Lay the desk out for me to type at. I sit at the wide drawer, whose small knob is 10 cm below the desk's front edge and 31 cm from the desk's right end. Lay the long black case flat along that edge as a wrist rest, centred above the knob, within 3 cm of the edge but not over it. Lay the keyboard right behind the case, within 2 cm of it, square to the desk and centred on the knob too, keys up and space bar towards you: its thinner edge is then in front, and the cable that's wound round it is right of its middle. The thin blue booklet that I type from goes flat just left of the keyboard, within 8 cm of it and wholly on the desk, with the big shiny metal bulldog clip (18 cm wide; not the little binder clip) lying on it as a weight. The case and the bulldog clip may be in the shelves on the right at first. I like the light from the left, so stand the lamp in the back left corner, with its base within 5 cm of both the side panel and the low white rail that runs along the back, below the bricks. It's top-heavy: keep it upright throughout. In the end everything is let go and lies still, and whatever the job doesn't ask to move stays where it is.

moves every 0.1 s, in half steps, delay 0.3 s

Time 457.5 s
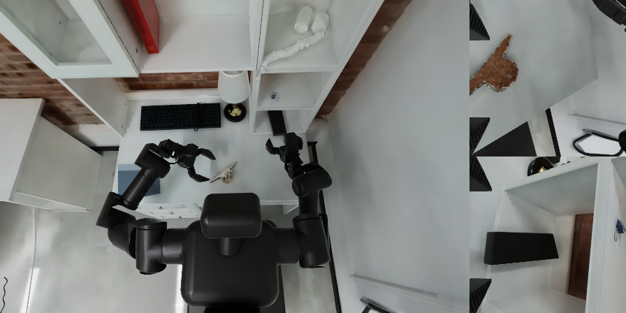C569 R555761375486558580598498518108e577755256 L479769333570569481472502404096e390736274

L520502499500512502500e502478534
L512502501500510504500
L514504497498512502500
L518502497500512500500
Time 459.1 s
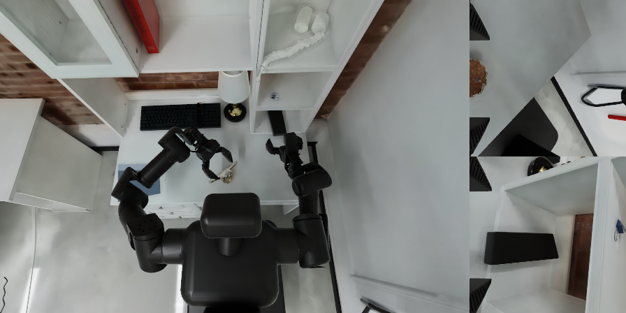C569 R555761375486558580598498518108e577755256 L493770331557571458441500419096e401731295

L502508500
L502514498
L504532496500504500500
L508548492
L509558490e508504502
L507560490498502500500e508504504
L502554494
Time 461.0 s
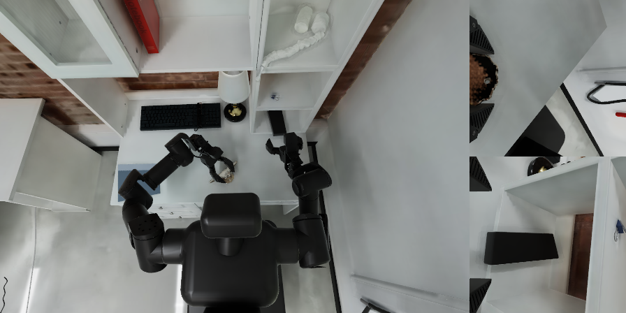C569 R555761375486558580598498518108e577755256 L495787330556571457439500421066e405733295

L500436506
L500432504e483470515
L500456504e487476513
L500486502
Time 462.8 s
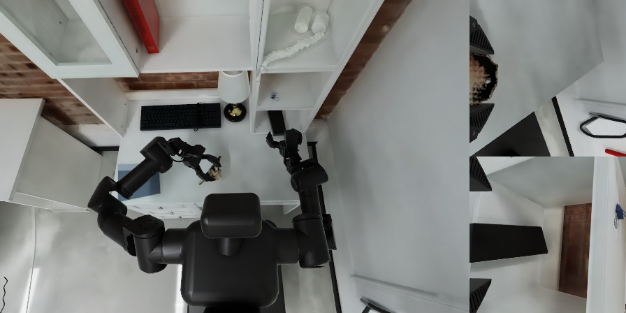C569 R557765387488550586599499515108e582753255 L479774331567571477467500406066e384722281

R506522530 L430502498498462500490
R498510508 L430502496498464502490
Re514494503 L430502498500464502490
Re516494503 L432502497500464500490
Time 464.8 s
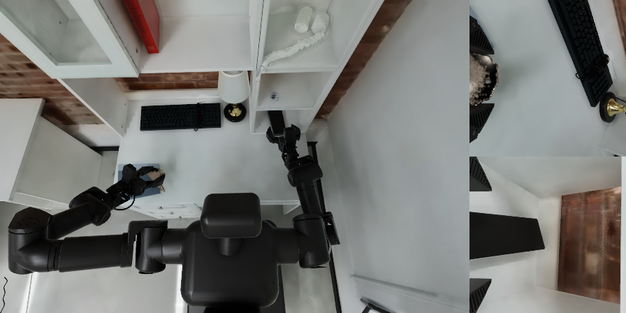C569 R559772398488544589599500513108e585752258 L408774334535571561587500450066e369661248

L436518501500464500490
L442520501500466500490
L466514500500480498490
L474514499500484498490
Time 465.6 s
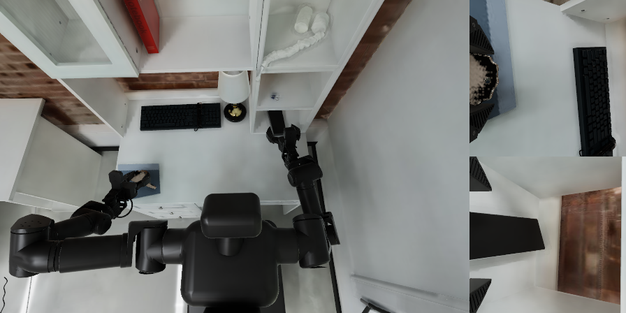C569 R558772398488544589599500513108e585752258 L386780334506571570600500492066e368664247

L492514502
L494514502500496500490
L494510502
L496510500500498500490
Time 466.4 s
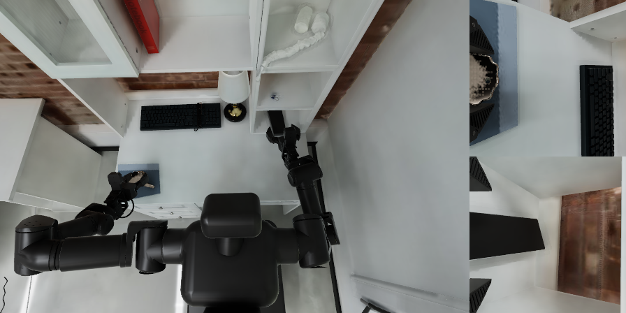C569 R558772398488544589599500513108e585752258 L381785335499571570600500501066e367668247

hold
hold
hold
hold
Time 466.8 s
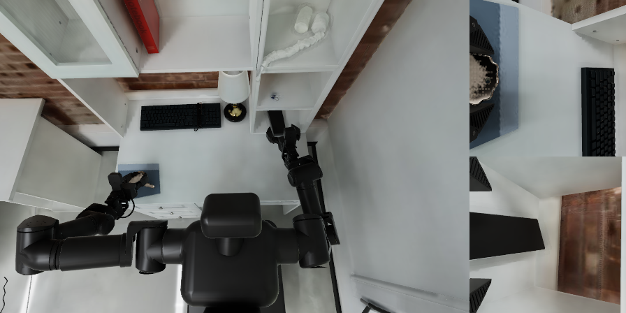C569 R558772398488544589599500513108e585752258 L380786335499571571600500502066e367670247

L502502498500500500527
L502502498500500500527
L502502498500500500525
L500500498500500500512
L500492498
L500484498
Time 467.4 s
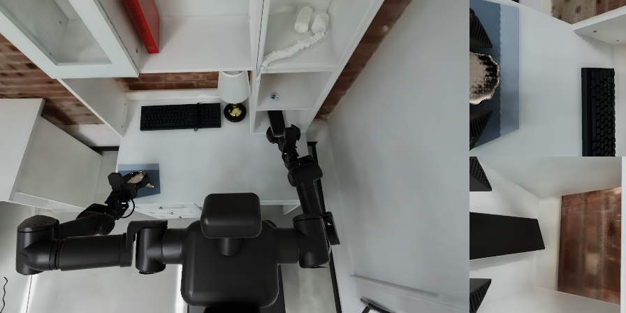C569 R558772398488544589599500513108e585752258 L380786335498571571600500502084e367670247

L500462500
L502446502
L502426508
L504418506
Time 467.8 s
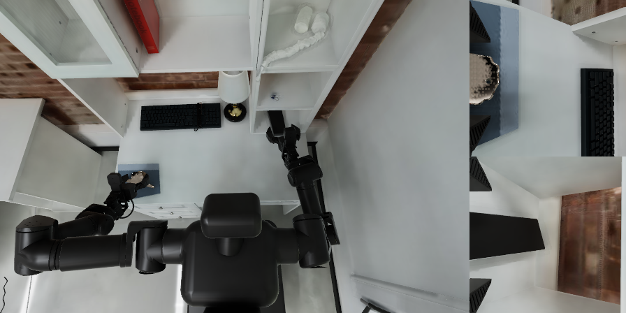C569 R558772398488544589599500513108e585752258 L380784334498571570600500503092e367667247

L502446506
L504480506
L504498502
L504496504
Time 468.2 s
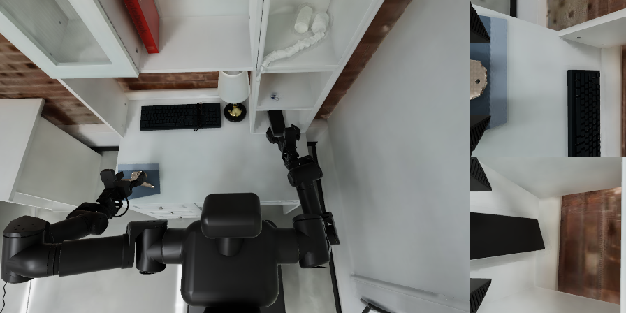C569 R558772398488544589599500513108e585752258 L380771334498571570600500503092e371656244

L502496504
L502496504
L502496504
L502496504
L502496504
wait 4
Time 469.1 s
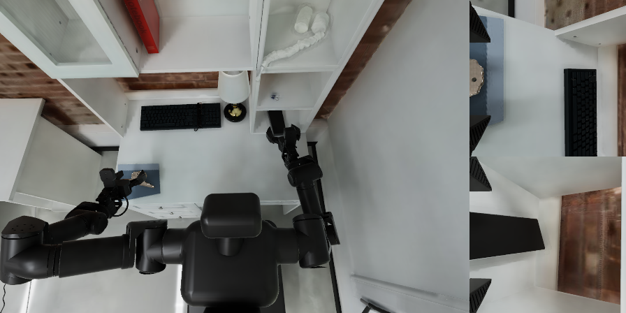C569 R558772398488544589599500513108e585752258 L380770334499571571600500502092e372655244

R500504508
R499506514
R496514530
R492520544
R491526551
R491526553
R491526553
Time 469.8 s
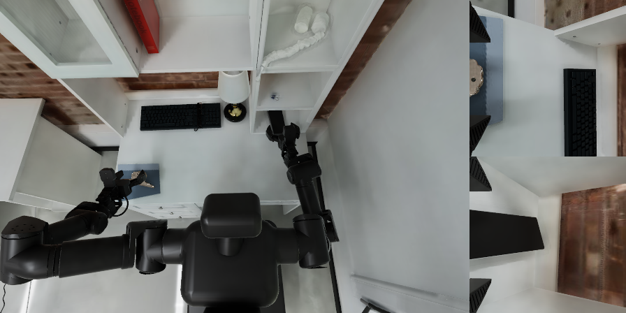C569 R558775402489544589599500513108e584752262 L380770335498571571600500502092e372655244

R491524551
R490520545
R492518538
R493510522e501490526
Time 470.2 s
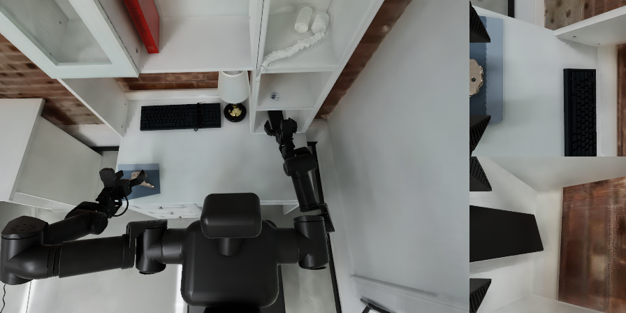C569 R557780412489544589599500513108e581751270 L380770335498571571600500502092e372655244

R496504508498500500460e509492514
R500500502498500498460
R500500500500500500460
R498500500500500500460
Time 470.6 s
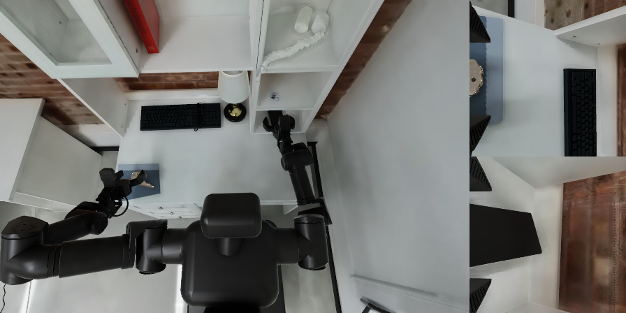C569 R556783418488544589599500513106e580750276 L380770335498571571600500502092e372655244

R500502500500500500460
R500502500500500500460
R498502500500500500460
R500498492
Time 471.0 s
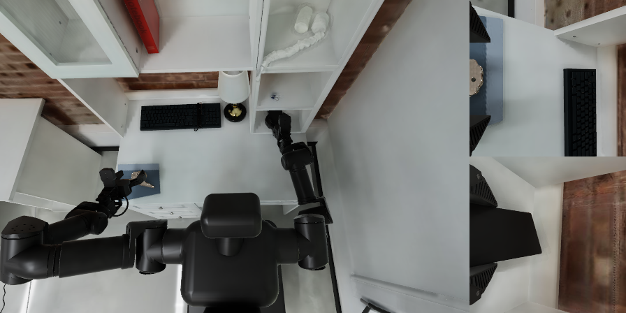C569 R556783419489544589599500513077e580749277 L380770335498571571600500502092e372655244

R501494484
R501490480
R503486484
R501484486
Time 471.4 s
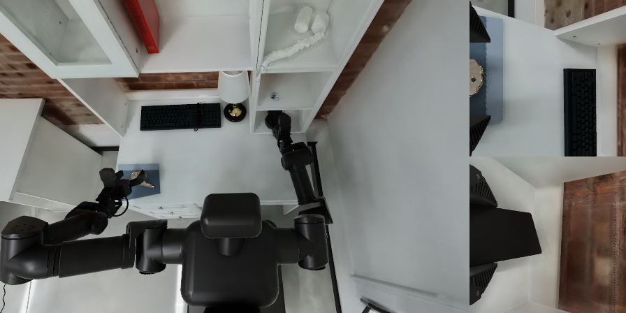C569 R556783418489545589599500513077e580749276 L380770335498571571600500502092e372655244

R503484488
R501484488
R503484490
R502486492
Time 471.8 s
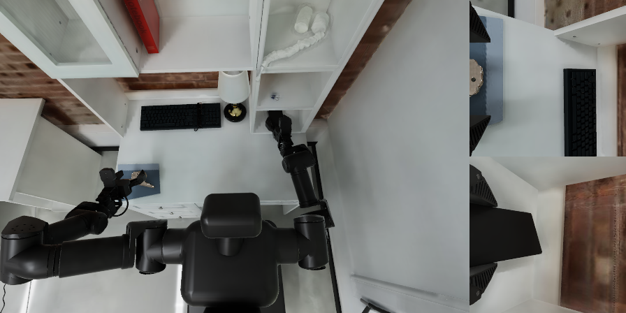C569 R556782414489545589599500513077e582750273 L380770335498571571600500502092e372655244

R502490498
R500492500
R500492502
R500492502
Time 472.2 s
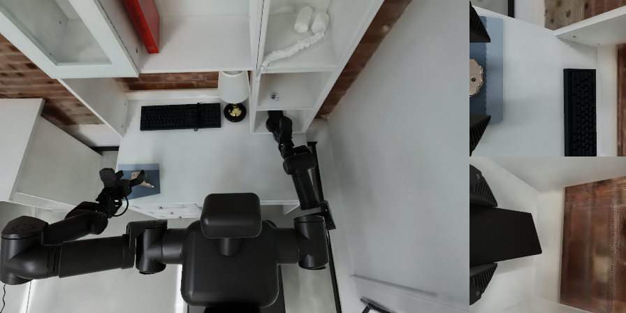C569 R557780412489545589599500513077e583750271 L380770335498571571600500502092e372655244

R500492502
R500490502
R500490502
R500492502
R500494502
R500494502
R500494500
R500496500
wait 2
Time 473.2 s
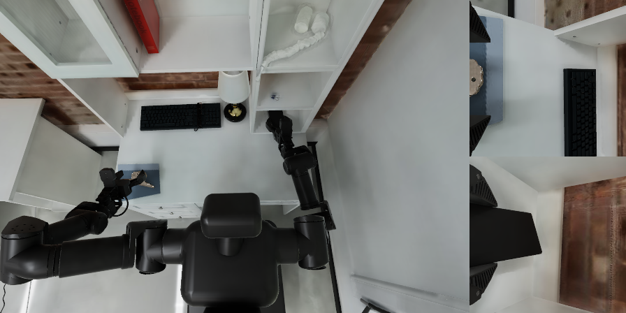C569 R557780412489545589599500513077e583750271 L380770335498571571600500502092e372655244

hold
R501500490
R503498482
R506498458
R509498439
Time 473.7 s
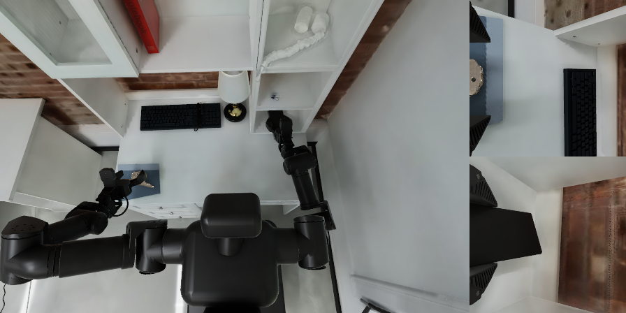C569 R557779412489544589599500513077e583750270 L380770335498571571600500502092e372655244

R508500427
R508500425498496500490
R504500424498490500490
R504500424500486498490
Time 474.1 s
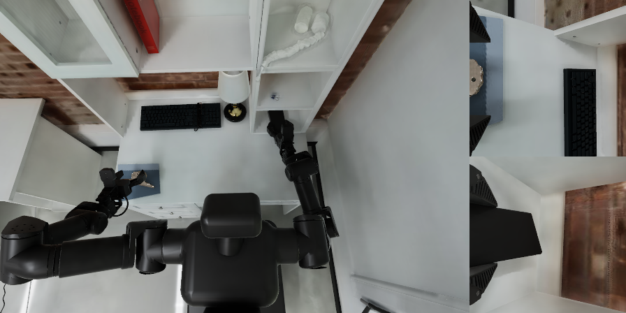C569 R558778403489544589599500513077e586751263 L380770335498571571600500502092e372655244

R498502424500478498490
R496504424498472500490
R496504424498468498490
R494504424500466498490
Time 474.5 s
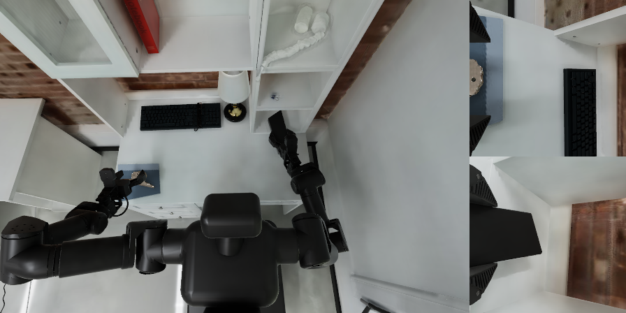C569 R558777389481544588598500521077e593748249 L380770335498571571600500502092e372655244

R492506424500464498490
R492508424498464498490
R488508427498466498490
R482508429500466498490
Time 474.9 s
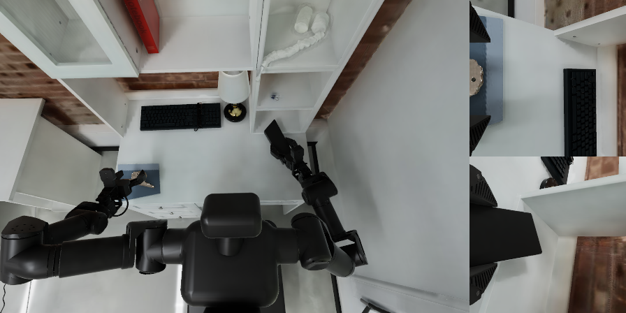C569 R555777374461544581590500544077e604740238 L380770335498571571600500502092e372655244

R474510431500464498490
R473512435498464498490
R467512440498466498490
R463510442498466500490
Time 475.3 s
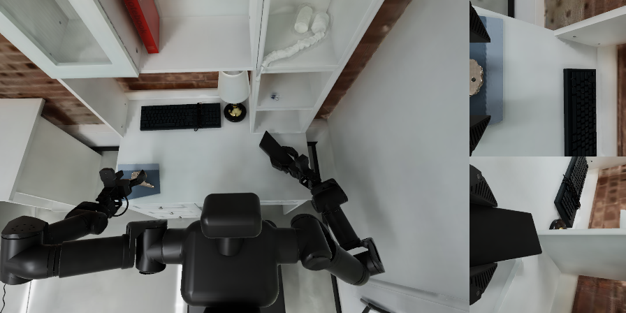C569 R551777359441544568575500566077e612731232 L380770335498571571600500502092e372655244

R457512438498464500490
R459512440500464498490
R457512440498464498490
R457510442498464500490
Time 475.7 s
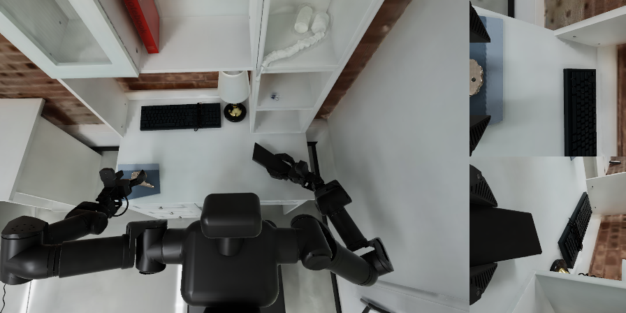C569 R543778347425544550556500583077e616726233 L380770335498571571600500502092e372655244

R457508442500464500490e503504522
R459508444500464500490
R457506446500466500490
R461508450500468500490
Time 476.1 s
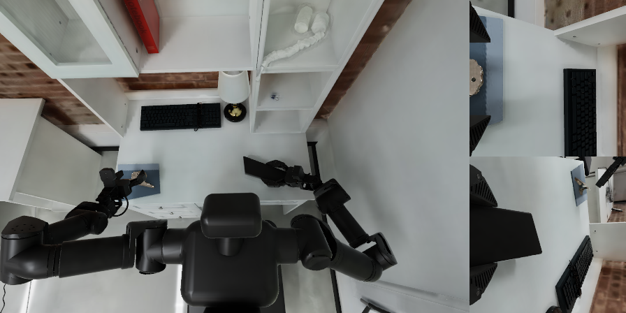C569 R534780334415544529532500595077e619724237 L380770335498571571600500502092e372655244

R474506467500480500490
R481510477500486500490
R481512473500486500490
R481512473498486500490
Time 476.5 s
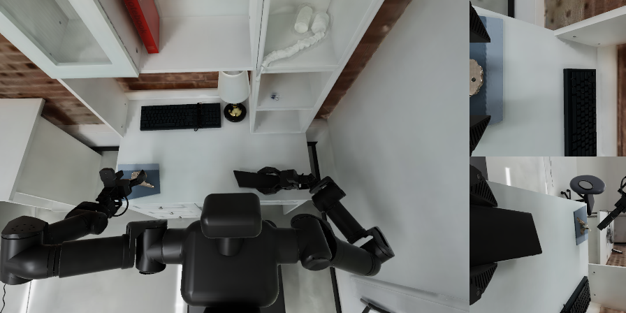C569 R525781323411544508509500600077e619725241 L380770335498571571600500502092e372655244

R487508483498490500490
R489510489
R492514490
R493514488500498500490
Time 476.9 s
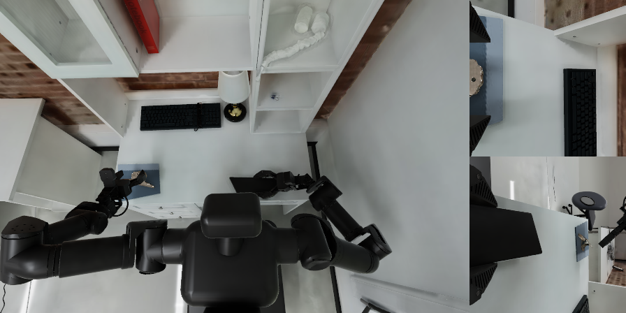C569 R522782318410544500500500600077e618726243 L380770335498571571600500502092e372655244

R493514490
R493514490
R493512490
R496512492498498500490
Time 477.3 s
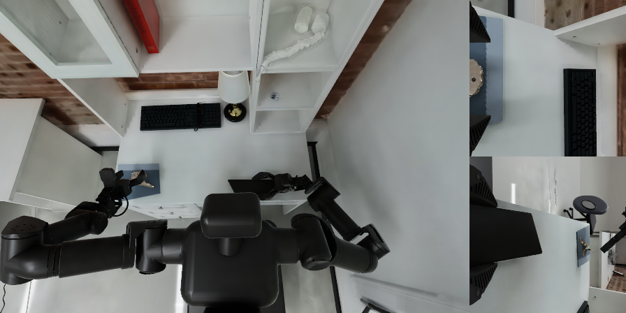C569 R520785316410544498498500600077e617728243 L380770335498571571600500502092e372655244

R498508494
hold
hold
hold
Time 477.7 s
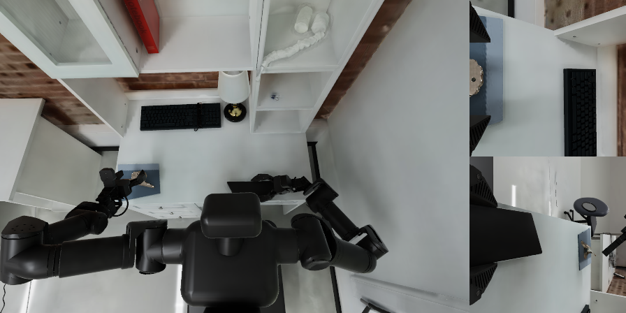C569 R519786315410544497496500600077e616728243 L380770335498571571600500502092e372655244

R500502500500500500522
R500502500500500500522
R500502500500500500520
R502504498498500500509
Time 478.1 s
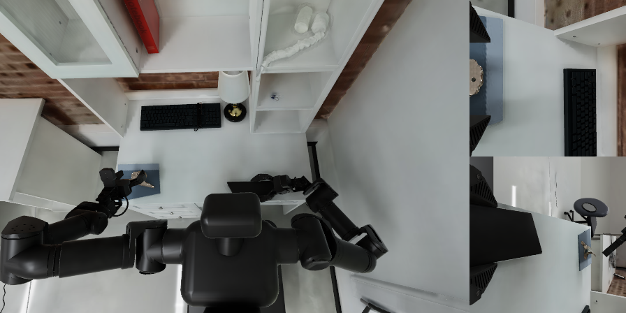C569 R519786315410544497496500600077e616729243 L380770335498571571600500502092e372655244

R502498498
R502492498
R502478498
R502466498
